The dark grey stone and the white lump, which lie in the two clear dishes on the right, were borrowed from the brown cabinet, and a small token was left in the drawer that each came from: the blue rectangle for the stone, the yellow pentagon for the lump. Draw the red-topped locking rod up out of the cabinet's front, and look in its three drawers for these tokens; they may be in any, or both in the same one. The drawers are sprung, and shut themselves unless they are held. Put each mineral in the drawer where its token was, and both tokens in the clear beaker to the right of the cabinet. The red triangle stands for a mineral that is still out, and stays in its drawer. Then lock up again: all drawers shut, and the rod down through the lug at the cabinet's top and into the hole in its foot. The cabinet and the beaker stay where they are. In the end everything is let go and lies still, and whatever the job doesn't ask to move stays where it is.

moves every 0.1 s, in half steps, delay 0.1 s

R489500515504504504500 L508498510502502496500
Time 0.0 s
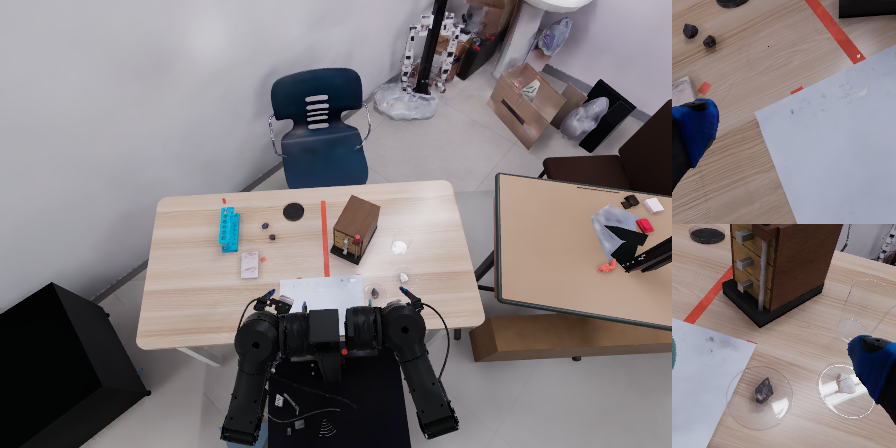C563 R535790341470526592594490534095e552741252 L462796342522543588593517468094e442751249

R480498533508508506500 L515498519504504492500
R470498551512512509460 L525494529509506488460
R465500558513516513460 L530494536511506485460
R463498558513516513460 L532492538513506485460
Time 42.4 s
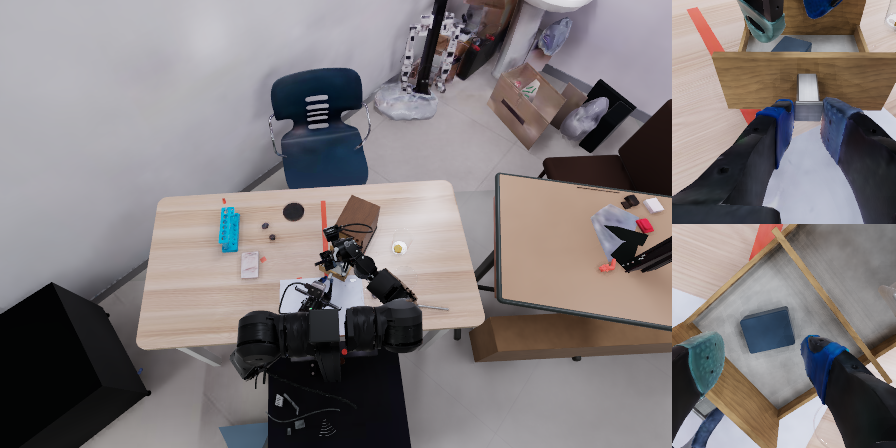C563 R497814377485596522593506537042e542768327 L493815363542521588590498457014e437774289

R496528496
R494524494
R494518496e502498504
R494510496500500500460e504496506
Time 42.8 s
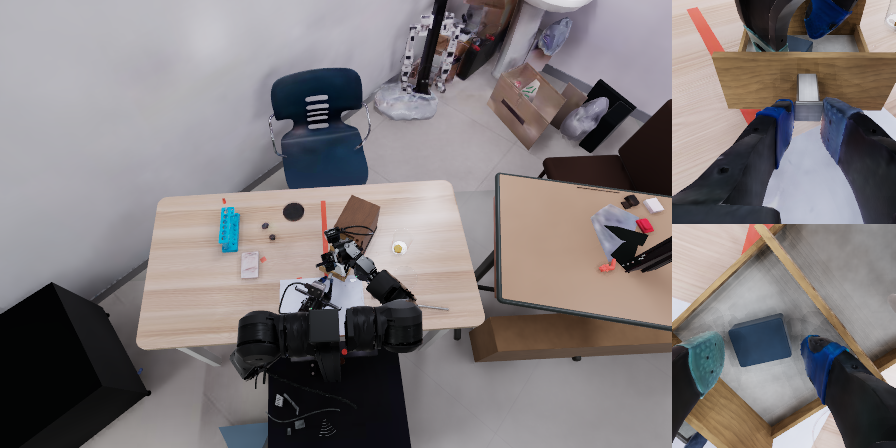C563 R497819377485596522593506536042e542768326 L493815363542521588590498457014e437774289

R496506494498498500460
R498502496498498500467
R500504496498500500467
R500504496498500500467
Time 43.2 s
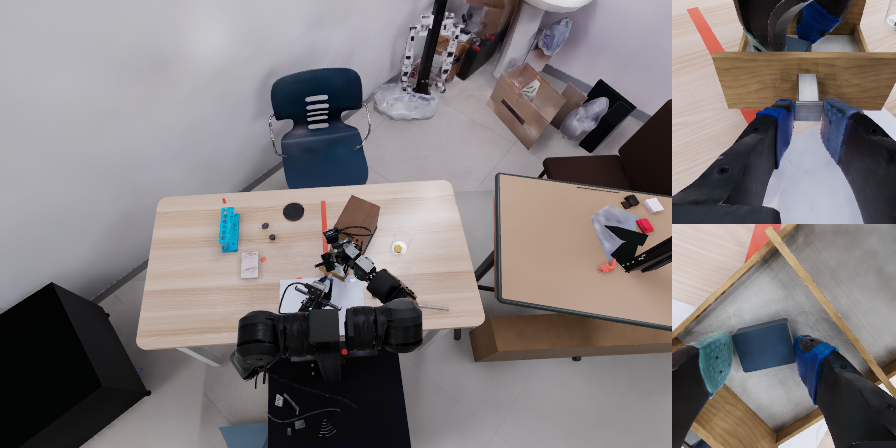C563 R496819377485596522593506537034e543768327 L493815363542521588590498457014e437774289

R500500500500500500490
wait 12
R502484498
R506466496
R531454487506506492490
R555450479511510489490
R565458485508510490490
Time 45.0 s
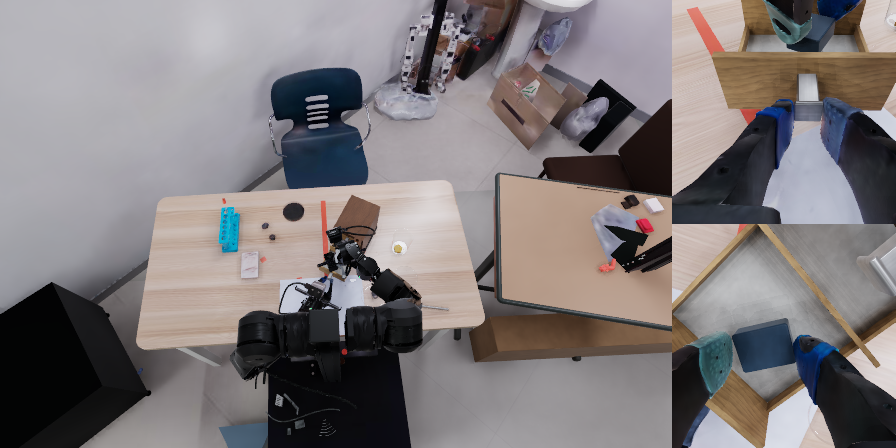C563 R502813375489596524594502533033e546767326 L493815363542521588590498457014e437774289

R565470491504510492490
R566472501506514492490
R542480502504510494490
R539490512500508498490
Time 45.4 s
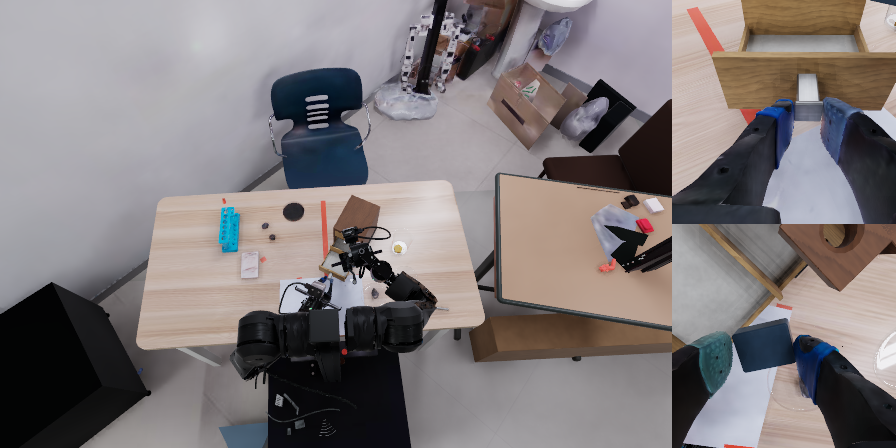C563 R515808373498596528597495526033e556765324 L493815363542521588590498457014e437774289

R551492525500510502490
R570494535500514498490
R547496524500510498490
R541500526498510502490
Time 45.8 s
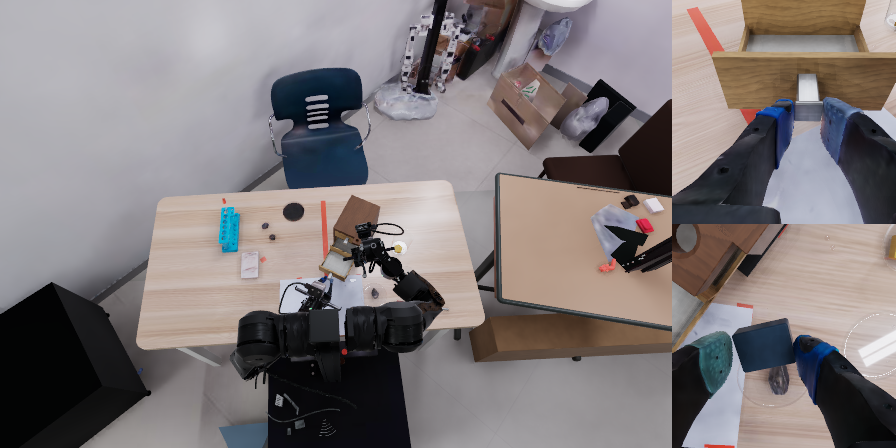C563 R525807376501597526598494518033e560763323 L493815363542521588590498457014e437774289

R550500538498510504490
R568500547498516500490e519474519
R544498532498510500490e517476517
R545500530498508500490
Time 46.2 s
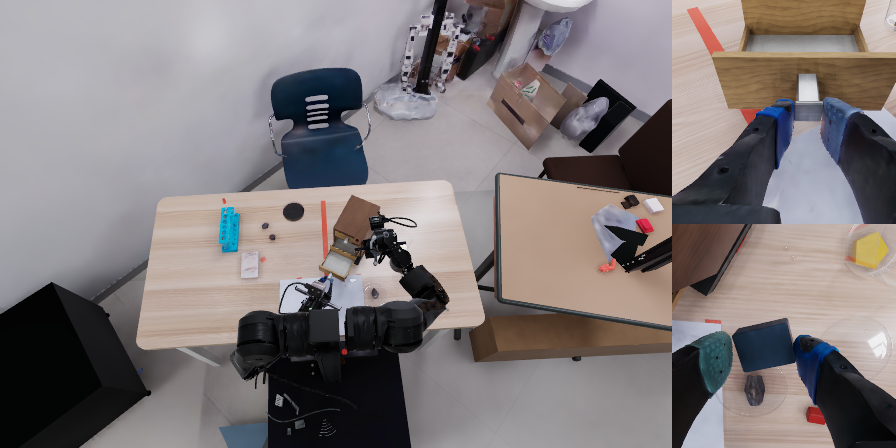C563 R535808383501597523599496511033e562760325 L493815363542521588590498457014e437774289

R548504536498510502490
R564504543496516502490
R542498532498510502490
R537500530500510502490
